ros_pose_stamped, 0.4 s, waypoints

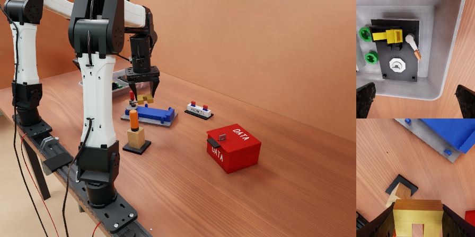R 287 -47 156, 2 0 -100, 88 -47 1, 50. L 333 389 119, 10 5 -99, -100 0 -10, 90. Camera -183 -695 521, 60 62 -50, 72 -70 0
right_pose: {position: {x: 0.2871, y: -0.0469, z: 0.1558}, orientation: {x: 0.858, y: 0.513, z: 0.008, w: 0.003}}
right_gripper: {position: 0.0500}
left_pose: {position: {x: 0.3330, y: 0.3894, z: 0.1192}, orientation: {x: -0.707, y: 0.705, z: -0.017, w: 0.052}}
left_gripper: {position: 0.0901}

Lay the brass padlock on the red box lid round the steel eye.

right_pose: {position: {x: 0.3554, y: -0.1351, z: 0.1707}, orientation: {x: 0.962, y: 0.271, z: 0.036, w: -0.002}}
right_gripper: {position: 0.0065}
left_pose: {position: {x: 0.3329, y: 0.3894, z: 0.1190}, orientation: {x: -0.707, y: 0.705, z: -0.018, w: 0.051}}
left_gripper: {position: 0.0908}
